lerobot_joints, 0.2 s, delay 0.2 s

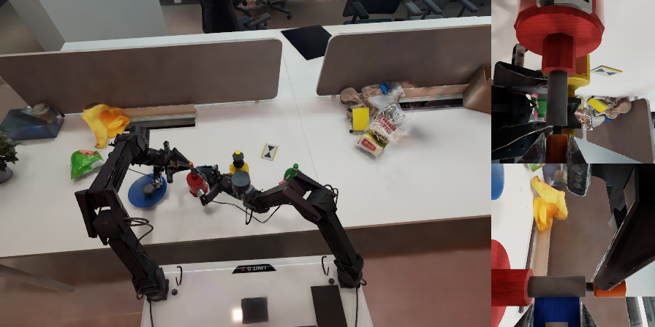R joints 52 125 66 60 -5 -92, 363 165 139, 55 83 -1, 1 1 100, 29. L joints 5 101 85 -65 49 -100, 365 199 176, 14 -75 -64, 98 19 -1, 14. Camera -153 14 913, 57 -2 -82, -6 -100 -2
{"right_j1.pos": 52.0, "right_j2.pos": 124.7, "right_j3.pos": 65.8, "right_j4.pos": 59.7, "right_j5.pos": -5.2, "right_j6.pos": -91.7, "right_grip.pos": 33, "left_j1.pos": 4.6, "left_j2.pos": 101.0, "left_j3.pos": 84.9, "left_j4.pos": -64.5, "left_j5.pos": 49.2, "left_j6.pos": -99.9, "left_grip.pos": 16}

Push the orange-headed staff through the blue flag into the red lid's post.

{"right_j1.pos": 52.2, "right_j2.pos": 124.5, "right_j3.pos": 65.8, "right_j4.pos": 59.5, "right_j5.pos": -4.5, "right_j6.pos": -91.7, "right_grip.pos": 56, "left_j1.pos": 4.6, "left_j2.pos": 100.8, "left_j3.pos": 84.4, "left_j4.pos": -63.8, "left_j5.pos": 49.3, "left_j6.pos": -99.8, "left_grip.pos": 38}
